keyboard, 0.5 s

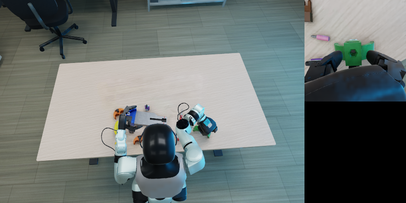R 307 1020 366, 6 99 14, 86 2 -50, 44, tips -13 55 128, -13 107 126, -47 42 56. L -95 881 384, 94 5 34, -29 -40 87, 94, tips 19 25 124, 20 135 130, 46 40 54. Camera 1105, -2 88 47, 100 2 0

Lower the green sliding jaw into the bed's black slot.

R> z6
